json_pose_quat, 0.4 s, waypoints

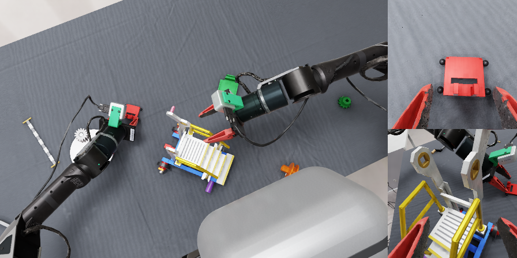R 355 -38 238, 14 89 -44, 93 -27 -24, 65. L 534 151 33, 54 -46 -70, -64 -76 0, 54. Camera 217 68 923, 21 -10 -97, -44 -90 0
{"right": {"position": [0.355, -0.038, 0.238], "rotation": [0.396, -0.713, -0.459, -0.352], "gripper": 0.065}, "left": {"position": [0.534, 0.151, 0.033], "rotation": [0.134, 0.867, -0.316, 0.362], "gripper": 0.054}}

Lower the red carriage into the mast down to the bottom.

{"right": {"gripper": 0.067}, "left": {"position": [0.540, 0.146, 0.024], "rotation": [0.133, 0.868, -0.316, 0.360]}}
